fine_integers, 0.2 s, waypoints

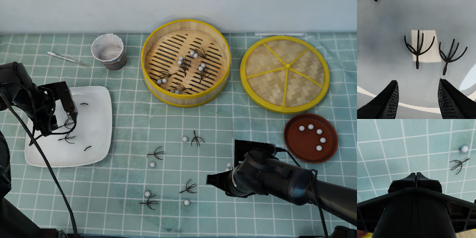R 146 -105 69, 5 6 -100, 11 99 7, 2. L 322 367 65, 0 0 -100, -91 -42 0, 38. Camera -1 0 855, 38 3 -92, 1 -100 -3
14595,-10491,6866,1716,30872,1022,204,32188,36674,6450,-26451,16908,33,3778

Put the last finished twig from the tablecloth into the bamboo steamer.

25472,-5671,10119,1324,29795,1962,0,32223,36643,6477,-26387,16926,12,3810
